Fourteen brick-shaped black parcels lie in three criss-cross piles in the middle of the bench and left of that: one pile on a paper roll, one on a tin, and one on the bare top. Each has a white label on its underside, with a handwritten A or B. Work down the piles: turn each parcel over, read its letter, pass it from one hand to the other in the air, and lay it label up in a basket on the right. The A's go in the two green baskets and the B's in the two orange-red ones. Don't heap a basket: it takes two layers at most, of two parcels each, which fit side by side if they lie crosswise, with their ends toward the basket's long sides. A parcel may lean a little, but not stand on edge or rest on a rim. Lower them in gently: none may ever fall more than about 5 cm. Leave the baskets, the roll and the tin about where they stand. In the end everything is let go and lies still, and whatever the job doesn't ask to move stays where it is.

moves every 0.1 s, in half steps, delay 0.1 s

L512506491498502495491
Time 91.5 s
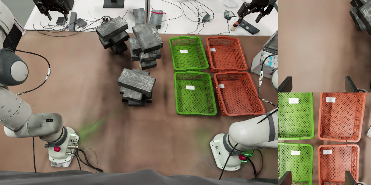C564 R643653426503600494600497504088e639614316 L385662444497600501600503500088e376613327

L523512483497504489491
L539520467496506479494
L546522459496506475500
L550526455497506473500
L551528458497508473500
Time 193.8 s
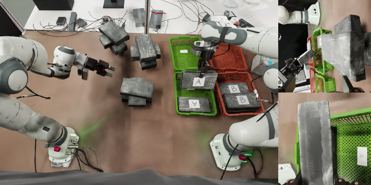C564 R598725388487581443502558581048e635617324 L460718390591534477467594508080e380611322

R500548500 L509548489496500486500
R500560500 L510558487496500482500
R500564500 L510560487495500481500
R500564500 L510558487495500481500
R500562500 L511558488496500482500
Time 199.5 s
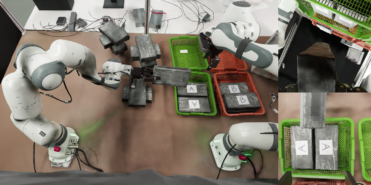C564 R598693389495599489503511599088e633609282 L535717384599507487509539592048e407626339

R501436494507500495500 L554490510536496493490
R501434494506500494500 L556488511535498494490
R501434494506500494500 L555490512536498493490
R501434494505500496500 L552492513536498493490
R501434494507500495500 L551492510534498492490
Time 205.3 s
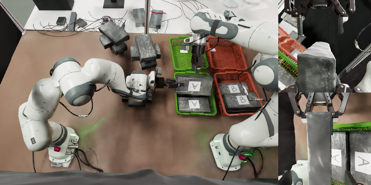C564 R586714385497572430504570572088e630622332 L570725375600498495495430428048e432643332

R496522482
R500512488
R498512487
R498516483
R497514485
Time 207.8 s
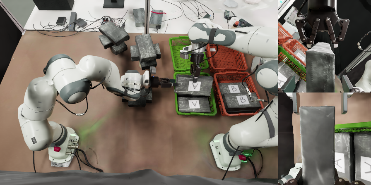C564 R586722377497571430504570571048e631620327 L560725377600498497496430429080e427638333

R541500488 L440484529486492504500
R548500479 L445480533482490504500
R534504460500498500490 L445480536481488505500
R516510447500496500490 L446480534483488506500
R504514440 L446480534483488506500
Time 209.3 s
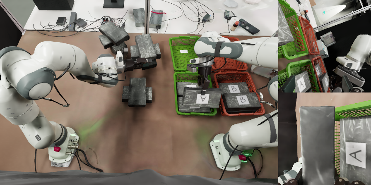C564 R596726357499570429502571570048e632613312 L518709406596514525521406472080e401617326

L445482536481490505500
L446482534481488505500
L448482535481488505500
L448482535481488505500
L447480532481490505500
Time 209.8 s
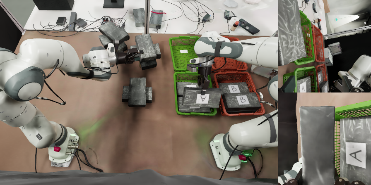C564 R596726357499570429502571570048e632613312 L504704417592523532527404491080e394614322

L469488519489494503500
L472492517491496504500
L472496517489494503500
L466488524489492503500
L480490512493496501500
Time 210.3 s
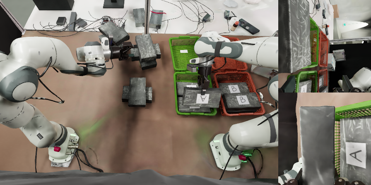C564 R596726357499570429502571570048e632613312 L495700423589529535530405503080e391612320

L486498504494498503500
L483498509494496503500
L482494513494496503500
L486494508
L489498508495498502500
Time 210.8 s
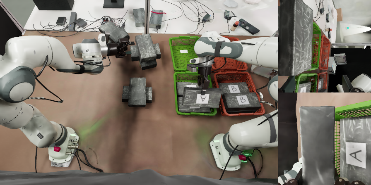C564 R596726357499570429502571570048e632613312 L491699426588532536531405509080e389612319

L486496508495496502500
L487496507
L488496505497498501500
L492500502
hold
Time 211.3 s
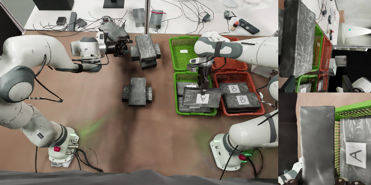C564 R596726357499570429502571570048e632613312 L488698428587534537532406512080e388612319

hold
hold
hold
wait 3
R500512500 L504512500500500496500
R500526500 L508524498502500492500
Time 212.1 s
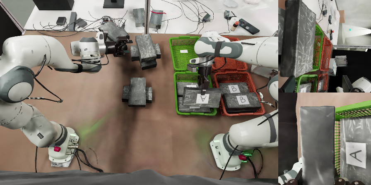C564 R596726357499570429502571570048e632613313 L488698428587534536531406513080e388612320

R500550500 L514546499505500487500
R503564499 L519556499507500483500
R503568499 L521560500508500482500
R503564499 L519560499510500483500
R502550501 L519556499510500483500
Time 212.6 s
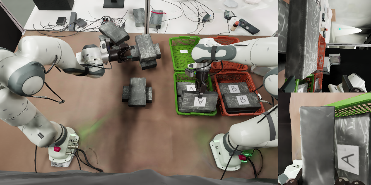C564 R596739357499570428503572570048e632616320 L492710426591521537519402509080e394616327

R502540501 L519556499508500482500
R503522502503498499517 L521558500508500482500
R503510504503498499517 L522556501508500482500
R503518502503498499535 L536546509506500485500
R503526499500498500528 L544532516506500490500
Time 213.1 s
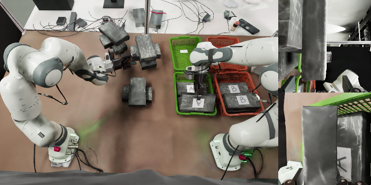C564 R596746358499570429502571570059e631618324 L497725425593504536504400502080e402624339

R504522497500498500519 L533514514503500495500
R503522502500498500516 L527506513
R504520505503500499507 L526500515
R503524504503500499505 L533502519
R503516502 L521506512
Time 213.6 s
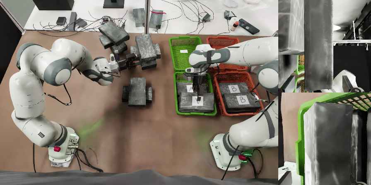C564 R596751358499570429502571570088e631620327 L506728427594500535500400500080e407630344

R503510499 L513504510
R502512501 L511500509
R502514501 L516502512
R504516500 L517504510
R504512500 L515504511
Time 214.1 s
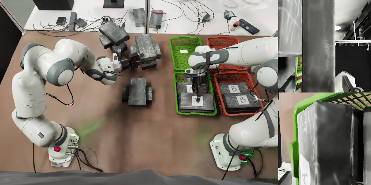C564 R596754358499570429502571570088e631621329 L510728429594500535500400500080e409632345

R503512502 L515502511
R502510501 L511502509
R502508501 L508504507500498500460
R502504501 L503504504500498500460
R503502502 L502504505500498500460
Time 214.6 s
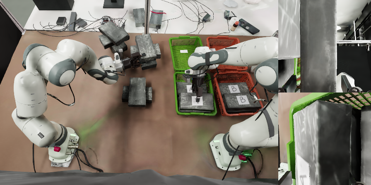C564 R596756358499570429502571570088e631621330 L512728430594501535500400500072e410633346

R504502500 L502502505500498500460
R504502500 L502502505500498500460
L501504503500498500460
L499504502500498500460
L499504502500500500460
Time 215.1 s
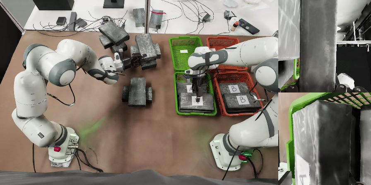C564 R596756358499570429502571570088e631621330 L512728430593500536500400500049e410633346

L499504502
L500504500
hold
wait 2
R499498513 L497488498
R499496527 L495474497
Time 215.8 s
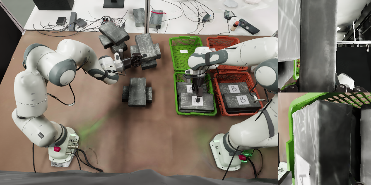C564 R597756358500571429502571571088e631621330 L512728431593500536500400500049e410633345

R499476538 L499446493496500500490
R501456539 L509422489492502498490
R500436528 L527422485484502496490
R499430513 L537434484478504494490
R494430506499504497500 L546444482473504494490
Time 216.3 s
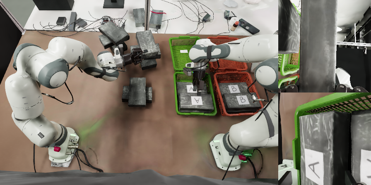C564 R597746366500571429502571571088e632621329 L515715429594502535498401510049e406627340

R491430509501506498500 L547438485472506493490
R486432513504510497500 L542434487470506492490
R483434514507516495500 L540434486468506491490
R476434514509520491500 L539438488465506492490
R474436513509522491500 L540434486465506492490
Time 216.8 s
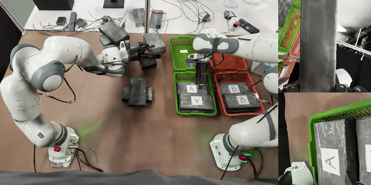C564 R594729369496574433511567574088e632616320 L526701425595505530493408538049e405624336

R473436515509522491500 L536438488464506494490
R473438515509522491500 L534442489464506491490
R472436517512522491500 L531448490464506491490
R472438514512522491500 L529454493464506491490
R473438515510522490500 L526460494464506491490
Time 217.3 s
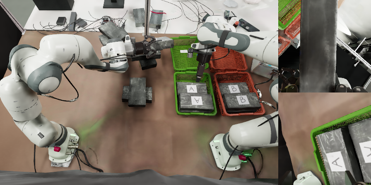C564 R587712374490582443532557576088e632612309 L535688423597507524489427568049e405623334

R473438515509522491500 L525462496464508491490
R472438517509522491500 L524472498464508491490
R474436513509522491500 L523474499465508492490
R473436515510522490500 L524480498464506491490
R472438517512522491500 L522486498464506491490
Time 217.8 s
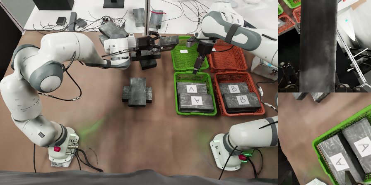C564 R581695378487588455552545573088e632610301 L541682422598507516489455589049e406624336

R475438516512522491500 L521492500464506491490
R475438516510522490500 L520496502464508491490
R477438517510522490500 L520502502465508489490
R474438518510522490500 L519506504465508489490
R475438516510522490500 L515510502464506491490
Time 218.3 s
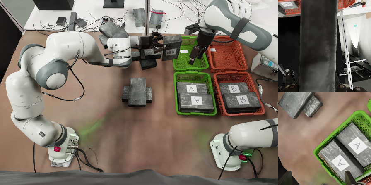C564 R574679383487594468569532565088e631610296 L546683423599504510491489599049e408628341

R475438516510522490500 L512506502464506491490
R477438517510522490500 L510500499465504492490
R476438519510522490500 L509500500464504494490
R474438518510522490500 L505494498445502496490
R475438520510522490500 L504488497428502494490
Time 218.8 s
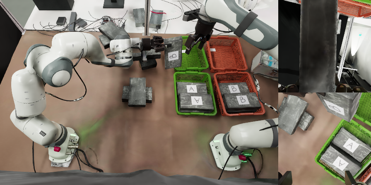C564 R568662387490598481584519551088e630610296 L548687424600501506494527596049e410632345

R476438519510522490500 L502488497412502494490
R476438519510522490500 L500490496400502494490
R477444517509520491500 L501492494404502495490
R481454514507516492500 L503490495421500494490
R484462512506514494500 L503492495438500495490
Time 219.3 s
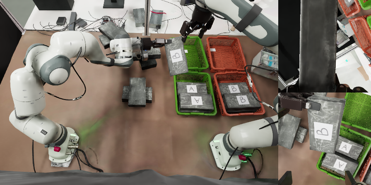C564 R562647391495600493593507536088e628611301 L548686424600500506497590544049e408633347

R491480509502508497500 L502494497467500498490
R492482507502506497500 L500492496479502497490
R493484508502508497500 L500492496479502497490
R490480506504508497500 L502492497480502498490
R494484503502506497500 L502492497485502498490
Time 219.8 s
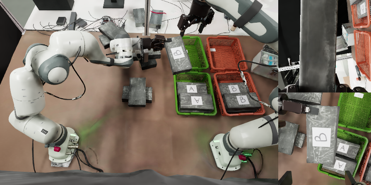C564 R560641393498600497596503528088e626612307 L548686424600500506499599515049e407633347

R495486504502504497500 L502492497487502499490
R493488505501504498500 L502492497488500498490
R494488506501506498500 L502492497488500498490
R495486504501506498500 L503492495488500498490
R495492504 L502492497492500498490
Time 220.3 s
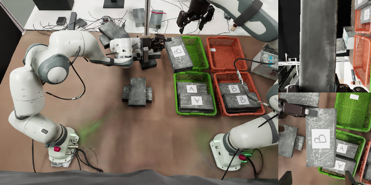C564 R559637394500600499597500524088e625613309 L548686424600500506500600502049e407633348

R498498503 L502492497
L502492497
L502492497
L502492497
L501492498
L499494497
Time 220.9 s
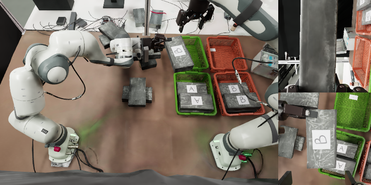C564 R558636394500600499597500524088e624614310 L548686424600500506500600500049e407633348

hold
hold
hold
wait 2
R509508505499496506500 L503496499503498495490
R515514511498492512500 L504494497509496489490
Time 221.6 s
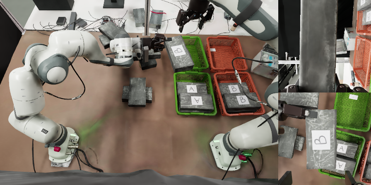C564 R558637394500600499597501524088e625613310 L548685424600499506501600500049e406632348

R529526518495488525500 L507490495513492480490
R535534520494484531500 L509488496517488473490
R538538522492484535500 L511484497518486471490
R537538521492484535500 L509486496518486471490
R532536520492484535500 L510484494518488471490
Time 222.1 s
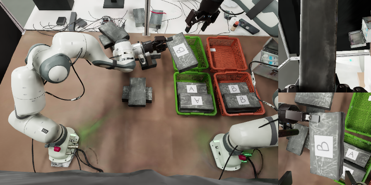C564 R566644399477597492590525535088e630611303 L550681422597478513520597515049e407635350

R537534521493484533500 L507486495518488471490
R535532520493484533500 L509486496518488471490
R536532522492484535500 L509484496518488471490
R536534525492484535500 L512484495517488473490
R537534523492484535500 L513486493517488473490
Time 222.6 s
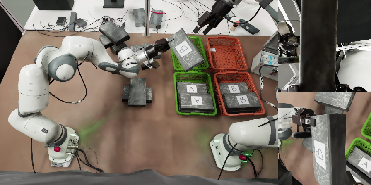C564 R575653405451585479573552545088e634611305 L552676421585451517542584534049e411643355

R525536516494484531500 L513484493518486471490
R516540512492484530500 L512486495518488471490
R493542501496492519500 L510496499511494485490
R481534494498498508500 L506500501
R475522484
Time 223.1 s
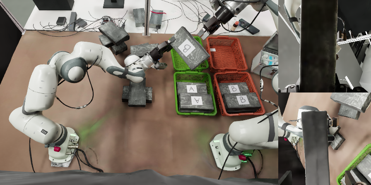C564 R579663409437570467553570548088e638613314 L554673420572433517554569548049e416654359

R485510489
R493514496 L503506495
R490514497 L504504497
R487514495
R489512496
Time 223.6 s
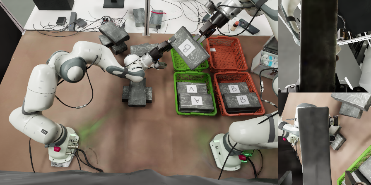C564 R575667406437570467553570548088e637613311 L554673420573433517553570548049e416654359

R491508495
R491510495
R491510495
R495506497
R498502499502502501460
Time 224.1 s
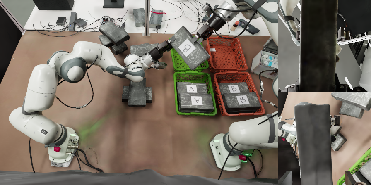C564 R573670405437570467553570548088e636612311 L554673420573433516553570548049e416654359

R500500500502502501460
R500500500502500501460
R500500500502500501460
R500500500502502501460
R500500500502502501460
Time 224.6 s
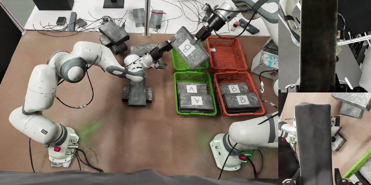C564 R573670405437571468553569549053e636612310 L554673420573433516553570548049e416654359

R500500500500500500460
R500500500500500500460
R500502500500500500460
R500500500
hold
L498500499499500497531
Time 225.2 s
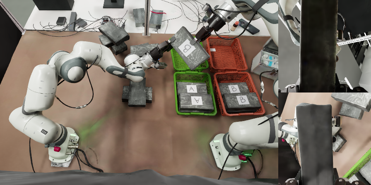C564 R573670405436571469553569549049e636612309 L554673420573434516553570548049e416654359

L498500499499500497531
L488508498499500497531
L481524496499498502523
L460538494501498503515
L447546489500500504506
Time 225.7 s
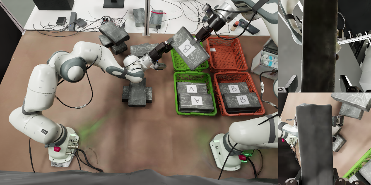C564 R573670405436571469553569549049e636612309 L552675419572433517554569548077e415654360

R509502489 L439544498497504510500
R517504478 L439538507495504513500
R537514466500494500490 L439526519492504518500
R550520464500490500490 L442524522487504523500
R559530476498488499490 L440522526488506525500
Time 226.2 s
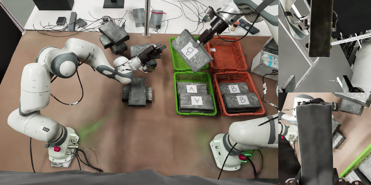C564 R578672400437571467552569550049e636611306 L537685422579441519547577543080e406647360

R560532488499486497490 L441522524488506525500
R557532493497482496490 L440526526488506525500
R558532496497482496490 L441526524486506524500
R559532497499482497490 L440524526486506524500
R561532493499482497490 L439526528488506525500
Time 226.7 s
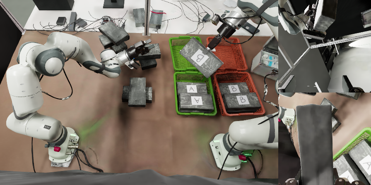C564 R593681397444572458546569557049e638612310 L521690430590462521530590531080e396635355

R559530492497482496490 L440526526488506525500
R559532497497482496490 L440526526488506525500
R561532497499482497490 L441526524489506524500
R560530495499482497490 L440526526487506523500
R559530492499482497490 L440526526486506524500
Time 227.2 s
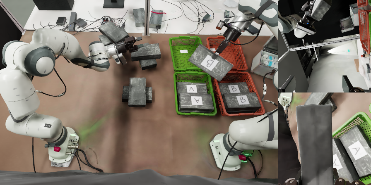C564 R608689396454573449538568563049e641614316 L506696437597485519511597520080e390628350

R558530494499482497490 L440526526488506525500
R560532495499482497490 L441524527488506525500
R560532495497482496490 L440526529486506524500
R560532495497482496490 L440526529488504525500
R560532495499482497490 L439524528488504525500
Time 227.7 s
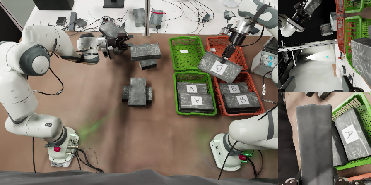C564 R624698394465574442529567568049e643616321 L490702445599508515491599509080e386625348

R561530493499484497490 L440526526486506524500
R561530493499484497490 L438526529486506524500
R560532495499482497490 L437526531488506525500
R560534495499482497490 L441528531489506524500
R560532495499482497490 L467518518492504514500
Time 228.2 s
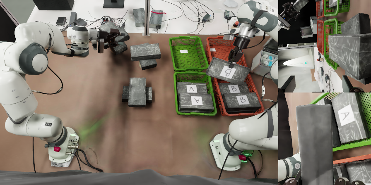C564 R639706393476574437519567572049e645619325 L474708453595530509470595499080e383625348

R560532495499482497490 L490510506
R560532495497482496490 L503504495
R558534494497482496490
R560534495499482497490 L496502500
R560532495500482496490 L496502500
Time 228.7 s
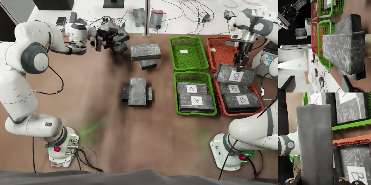C564 R655715392489574433509568573049e647621329 L472709454594534507466594497080e383626349

R557528493499484497490
R547526494499486497490
R537522495501490498490
R520510497
R515506497500496500490
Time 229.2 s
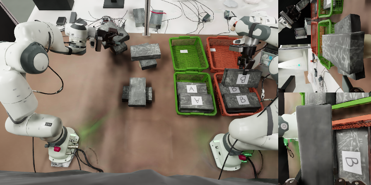C564 R667722391498574433502567574049e648622331 L471710454594534507466594497080e383626349

R520506497498494499490
R523510497498494499490
R517512498
R515508497500496500490
R515506497501494498490
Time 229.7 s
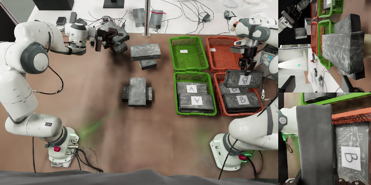C564 R671724390501574433499568574049e649623332 L471710454594534507466594497080e383626349

R514508496
R511506497498496499490
R508502498
R505500498
hold
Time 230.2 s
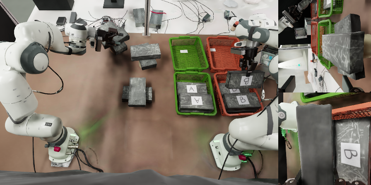C564 R673725390504574432498568574049e649623332 L471710454594534507466594497080e383626349

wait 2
R501512498 L504512497500500496500
R501526498 L507524495500500491500
R501550498 L517546491502500485500
R501564498 L519556490501500482500
R500566500 L520560488502500480500
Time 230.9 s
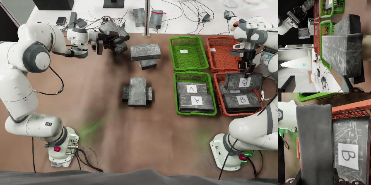C564 R673732390504573432497568573049e650624334 L473716453596527507473596498080e383629353

R502564501 L519556490502500480500
R502548501 L518554492502500480500
R501540498 L521554491502500480500
R500524500512500500517 L523554492502500480500
R501518503521500500517 L523554492502500480500
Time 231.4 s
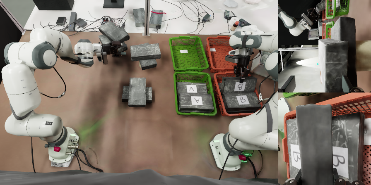C564 R673745390504574433498568574049e651627338 L478731449599511508489599499080e383640363

R501524498529500502534 L534544496502500485500
R499534490524500502528 L546532500502500488500
R497526489513500501519 L535512503501500494500
R496520495512500500515 L531504506
R497516501512502500507 L527500506
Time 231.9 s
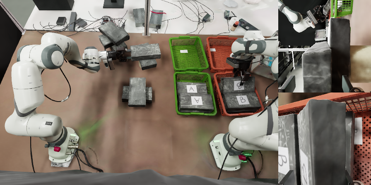C564 R674750389504585447497553585082e650622330 L487740448600500508500600500080e384651370

R498520499513502501505 L534502505
R498512495506500501500 L524506502
R497510498503500502500 L513502505
R497510498503500502500 L511500504
R498512499 L519500504
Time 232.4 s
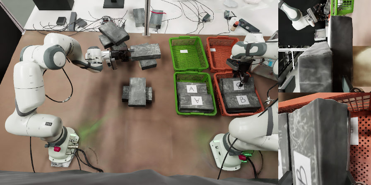C564 R674753389503588453497548588088e650621328 L492740448600500508500600500080e386652370

R499512497504500500500 L520502505
R498510499 L518502505
R497510496 L516502504
R499508497503500499500 L512502502
R500506500 L508502502500500500460
